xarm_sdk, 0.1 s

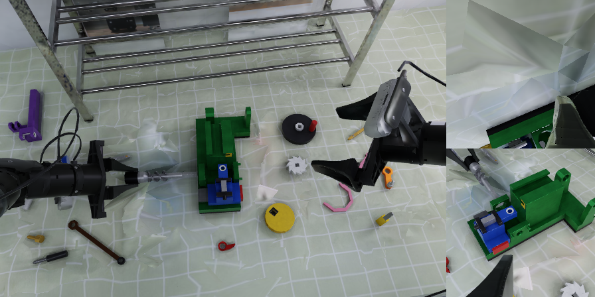R 334 -149 216, 49 65 -58, 81 -59 3, 100. L 391 207 46, 25 -67 -70, 92 -7 40, 26. Camera 92 59 676, 47 -7 -88, -14 -99 0
right.set_servo_cartesian([334.5, -149.4, 216.4, 177.4, -54.8, 56.1])
right.set_gripper_position(846)
left.set_servo_cartesian([390.8, 207.1, 46.3, 150.4, 36.9, 66.9])
left.set_gripper_position(218)

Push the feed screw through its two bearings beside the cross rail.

right.set_servo_cartesian([334.5, -149.5, 216.4, 177.2, -54.9, 56.3])
left.set_servo_cartesian([387.8, 202.6, 44.3, 150.9, 37.4, 67.6])
left.set_gripper_position(0)
